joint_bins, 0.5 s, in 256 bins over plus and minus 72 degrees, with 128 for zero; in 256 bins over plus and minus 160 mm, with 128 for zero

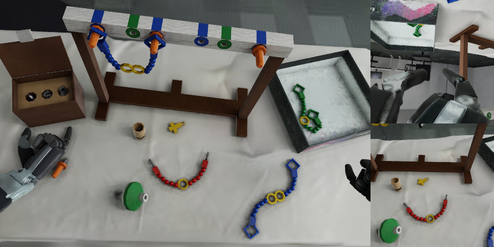R joints -33 -113 56 -98 84 13 -48, 316 -400 196, 81 18 -56, -27 96 -8, 23, tips 9 18 127, 9 72 143, -2 35 87, -18 32 83, -36 29 82. L joints -46 56 -71 -69 -119 35 -7, 456 316 19, 98 13 -17, 12 -99 -5, 90, tips -7 -14 122, -10 98 140, 4 34 85, 21 31 80, 37 31 78. Camera 154 1 757, 40 -7 -91, -1 -100 7

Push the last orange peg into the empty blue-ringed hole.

128 128 128 128 128 128 128 74 128 128 128 128 128 128 128 128 128 128 128 128 128 128 128 122 119 126 123 122 119 114 255 128 128 128 128 128 128 128 128 128 128 128 128 128 128 128
